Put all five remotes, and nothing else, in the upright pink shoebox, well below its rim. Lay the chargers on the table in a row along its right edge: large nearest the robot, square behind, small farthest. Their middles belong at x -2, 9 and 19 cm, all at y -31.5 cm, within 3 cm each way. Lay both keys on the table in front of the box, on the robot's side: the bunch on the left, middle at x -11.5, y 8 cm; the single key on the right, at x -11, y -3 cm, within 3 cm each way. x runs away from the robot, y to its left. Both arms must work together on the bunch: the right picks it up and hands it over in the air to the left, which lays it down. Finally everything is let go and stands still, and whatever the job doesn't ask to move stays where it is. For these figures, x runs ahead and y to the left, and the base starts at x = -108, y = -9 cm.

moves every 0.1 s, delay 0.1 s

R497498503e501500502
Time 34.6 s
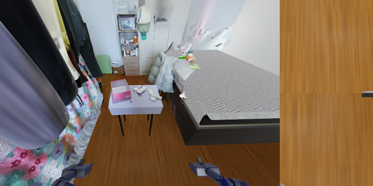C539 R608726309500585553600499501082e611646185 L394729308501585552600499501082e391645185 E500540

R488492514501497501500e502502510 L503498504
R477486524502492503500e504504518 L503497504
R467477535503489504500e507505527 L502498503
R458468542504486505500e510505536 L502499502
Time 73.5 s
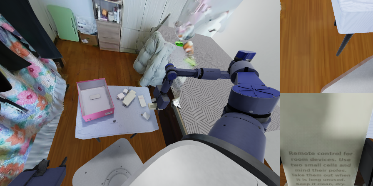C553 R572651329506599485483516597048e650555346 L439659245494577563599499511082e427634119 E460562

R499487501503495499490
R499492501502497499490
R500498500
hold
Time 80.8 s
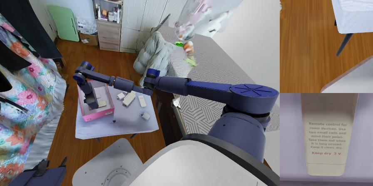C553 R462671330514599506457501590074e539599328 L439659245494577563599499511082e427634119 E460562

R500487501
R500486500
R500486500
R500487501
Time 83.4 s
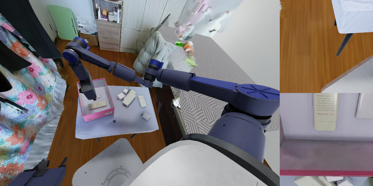C553 R462642331514599506457501590074e538589335 L439659245494577563599499511082e427634119 E460562

R517514523497493503500e529505520
R528520533497490504500e543505528
R538524537496488505500e556505532
R548526538495486506500e567503532
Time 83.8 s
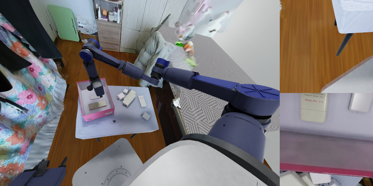C553 R470647341507600503447501585074e551590343 L439659245494577563599499511082e427634119 E460562

R556525536495485506500e575499530
R563523530496485505500e579494525
R567519523496485505500e582489520
R568515515495486506500e580484513
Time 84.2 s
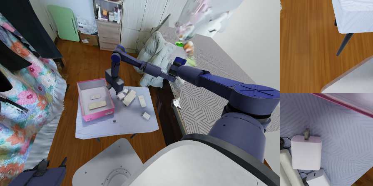C553 R493657354498600496428501569074e581589355 L439659245494577563599499511082e427634119 E460562

R565511509495488505500e575481507
R559507503495490504500e565480502
R549503499496492504500e554481498
R537501498497495503500e540484497
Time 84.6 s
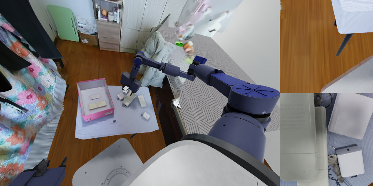C553 R518660357491599488417499555074e609582358 L439659245494577563599499511082e427634119 E460562

R522501498499497502500e523490497
R508500499e509496499
hold
hold
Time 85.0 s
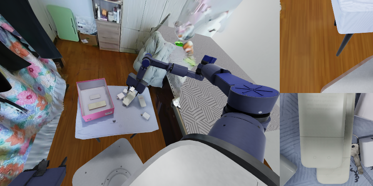C553 R526661357490599486415498552074e619578357 L439659245494577563599499511082e427634119 E460562

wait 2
R500506500
R500512499
R500513498
R500513498
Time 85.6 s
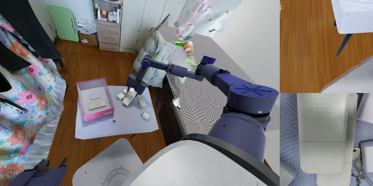C553 R526663356489598486415498552074e619579356 L439659245494577563599499511082e427634119 E460562

R499513498499500500500
R499514498
R499514499
R500513499
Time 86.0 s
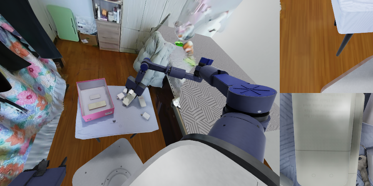C553 R526669356489598485415499552074e618581356 L439659245494577563599499511082e427634119 E460562

R500513499
R500514499
R499513499
R499512499
